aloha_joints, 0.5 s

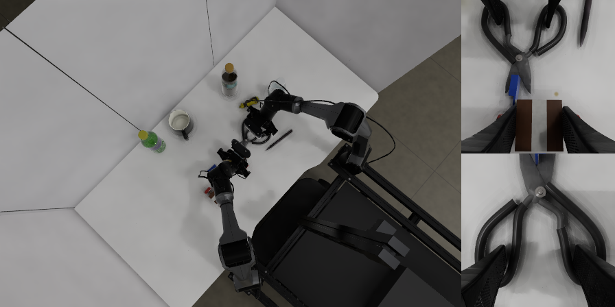R joints 16 113 -75 24 53 -89, 358 -140 14, -1 34 -94, 100 -2 -2, 66. L joints -36 112 -79 -31 47 73, 325 -3 46, 2 -49 -87, -100 -5 1, 44. Camera 245 132 1233, 10 -10 -99, -73 -69 0
[-0.621, 1.953, -1.377, -0.536, 0.817, 1.275, 0.44, 0.271, 1.968, -1.304, 0.414, 0.928, -1.547, 0.66]

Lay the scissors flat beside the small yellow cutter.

[-0.621, 1.946, -1.363, -0.544, 0.808, 1.286, 0.40, 0.270, 1.966, -1.308, 0.407, 0.929, -1.539, 0.00]
